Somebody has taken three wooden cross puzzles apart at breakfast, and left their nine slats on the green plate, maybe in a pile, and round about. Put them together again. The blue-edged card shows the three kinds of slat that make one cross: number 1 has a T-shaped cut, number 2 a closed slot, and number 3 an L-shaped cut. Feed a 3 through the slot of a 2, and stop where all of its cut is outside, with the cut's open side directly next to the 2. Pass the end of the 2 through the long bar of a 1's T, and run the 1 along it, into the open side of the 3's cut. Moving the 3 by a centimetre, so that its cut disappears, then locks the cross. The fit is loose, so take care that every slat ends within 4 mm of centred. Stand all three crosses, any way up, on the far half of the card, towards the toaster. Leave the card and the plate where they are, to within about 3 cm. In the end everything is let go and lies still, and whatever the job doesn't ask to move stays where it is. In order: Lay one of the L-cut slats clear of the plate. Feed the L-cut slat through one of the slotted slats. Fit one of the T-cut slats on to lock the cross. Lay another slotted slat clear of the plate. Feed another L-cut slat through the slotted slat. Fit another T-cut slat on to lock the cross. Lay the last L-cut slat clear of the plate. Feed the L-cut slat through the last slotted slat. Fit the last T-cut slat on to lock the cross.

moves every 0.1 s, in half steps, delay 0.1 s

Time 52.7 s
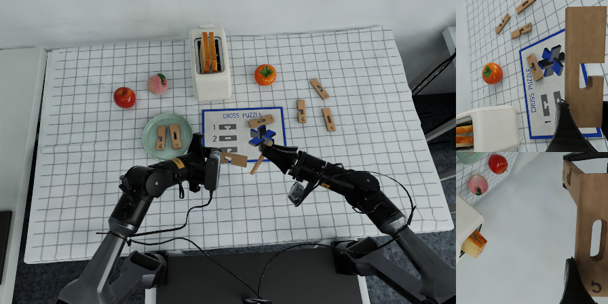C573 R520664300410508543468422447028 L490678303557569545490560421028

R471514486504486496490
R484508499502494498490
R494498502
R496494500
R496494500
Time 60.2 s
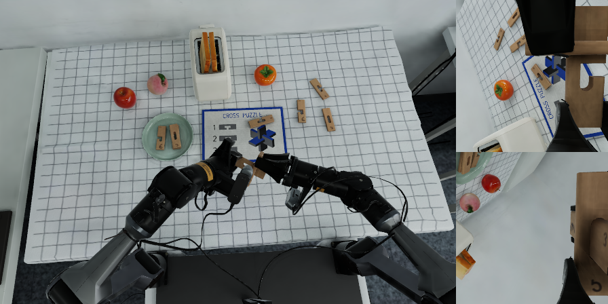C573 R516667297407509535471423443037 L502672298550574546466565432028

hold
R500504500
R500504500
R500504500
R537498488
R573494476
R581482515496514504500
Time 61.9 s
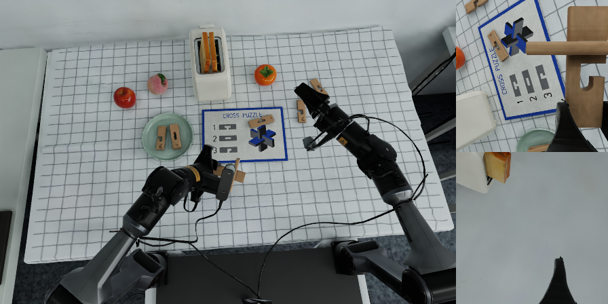C573 R542651338437501578466410474045 L487689296534587537476546414028

R596518638468556526500 L445568451462472506490
R601530630466558528500 L451566443460468502490
R603538626464558530500 L455566437458464500490
R607552618462558534500 L462562436456460497490
R610562612460558536500 L468558436456456496490
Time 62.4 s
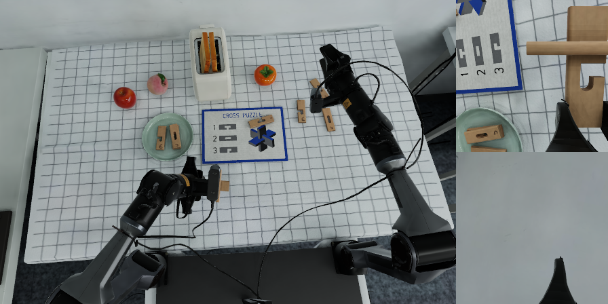C573 R560653365470509595481402503045 L476701287524595521496523403028

R608580600458558538500 L475552439456454494490
R607590590456558540500 L481548439458454492490
R600604576454556541500 L489540441461454490490
R594612565452554541500 L495534444461454488490
R581624551451550543500 L505526446463452484490
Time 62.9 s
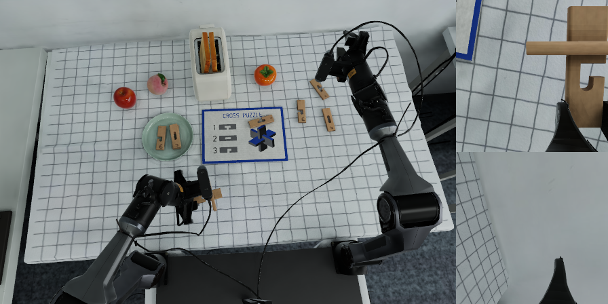C573 R580667384502532595514406532045 L472710278524597505529498404028

R572630538449548543500 L511522447463452482490
R557636523447546545500 L519516451465454480490
R545640515447544545500 L523510453465454478490
R530642502445540547500 L528504458465454476490
R520642493445538549500 L532500462467454474490
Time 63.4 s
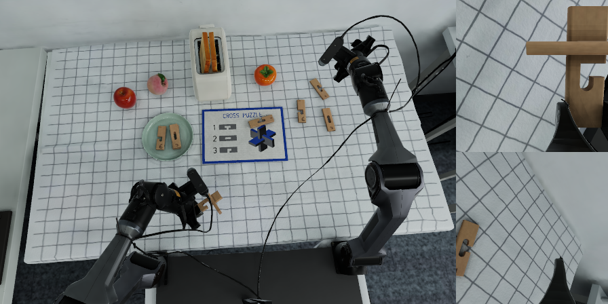C573 R591692391515564575553430549045 L474714270536593495557474422028

R507640482443536549500 L536494468468454472490
R495638474443532551500 L538488474470454470490
R482632465441528551500 L537484484472454468490
R472626456441524551500 L537482488474454466490
R472610458448518541500 L536480496476454467490
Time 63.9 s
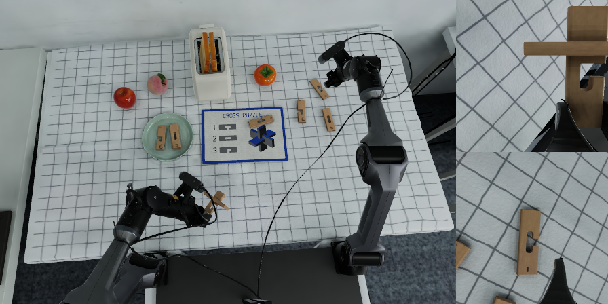C573 R590718388502590544582473551045 L481712267554584493571450451028

R476598463456512532500 L534478502480454467490
R487564475473506518500 L529474514484452467490
R497534482485502509500 L523472521486452465490
R505514490494502502500 L514472529490450465490
R506508492 L508474533492450465490
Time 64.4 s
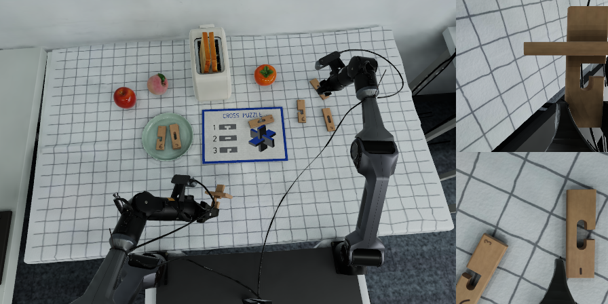C573 R585732383488596525588498548045 L487707269571570506570430483028

R506508492 L500476536496448468490
R506508492 L492480540496448470490
R506506494 L480484541500446472490
R506504494 L472488542501446474490
R504502496 L478494527501464482490
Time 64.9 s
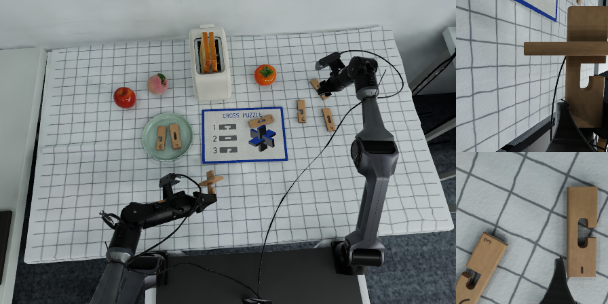C573 R586732383488596524588499548045 L486703278576556533557418508028

L489496513501482490490
L498500500500494494490
L502500496
L502502496
L502502496
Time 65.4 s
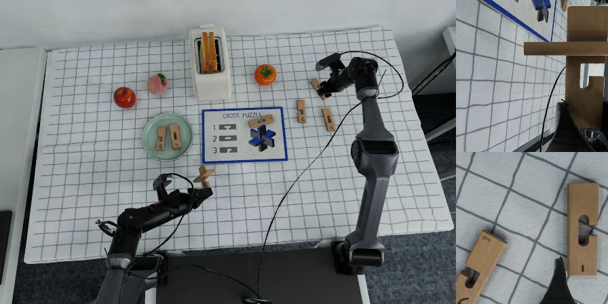C573 R586733382488596524588499547045 L483702281575552542551415514028

L502502496
hold
hold
hold
hold
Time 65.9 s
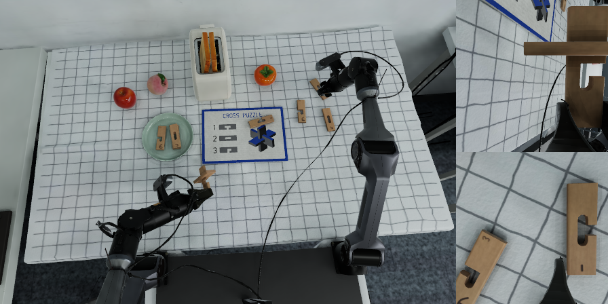C573 R586733382488596524588499547045 L484702281575551542550415514028

R500514502
R500526504500498500500
R500534506
R502536508504498500500
R502534508
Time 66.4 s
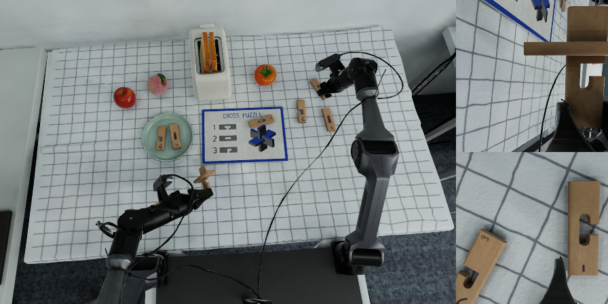C573 R586734382488597523588499548045 L484702281575551542550415514028

R502532506
R500526508
R500526508
R500528506
R500530506
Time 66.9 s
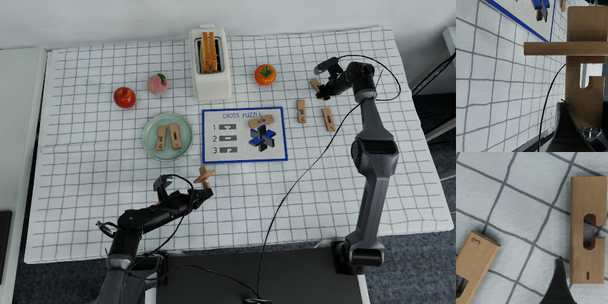C573 R586738382489596524588498548045 L484702281575551542550415514028

R500526506
R500520506
R498518504
R498516504
R498516504
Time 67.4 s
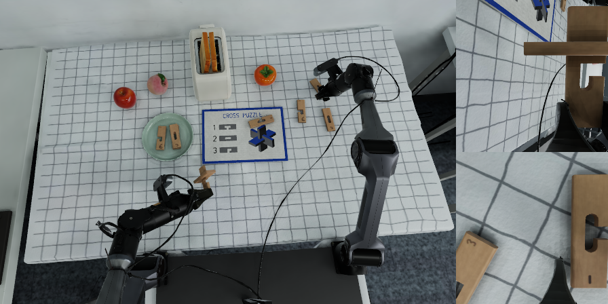C573 R587740382489596524588498548045 L484702281575551542550415514028

R498516504
R498514504
R500510502
R500504500
hold
